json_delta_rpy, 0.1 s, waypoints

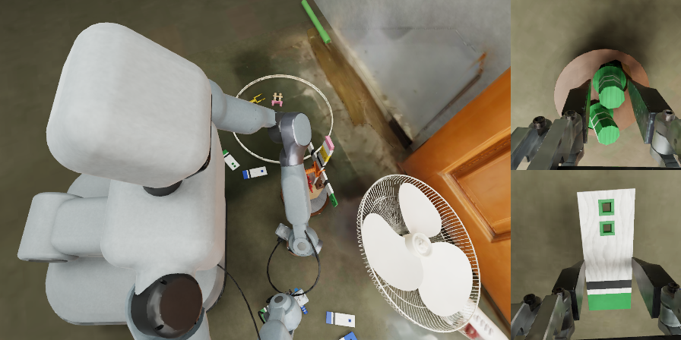R 229 -263 67, -5 -3 -100, 48 -88 1, 41. L 327 -13 55, 4 13 -99, 51 85 13, 31. Camera 159 -190 1290, 1 38 -93, 100 -3 0

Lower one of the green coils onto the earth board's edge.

{"right": {"position": {"x": 0.5, "y": 0.4, "z": -0.4}, "rotation": {"roll": -0.1, "pitch": -0.2, "yaw": 0.6}, "grip": 0.00}, "left": {"position": {"x": 0.0, "y": -0.3, "z": 0.2}, "rotation": {"roll": 0.0, "pitch": 0.0, "yaw": 0.1}, "grip": 0.00}}
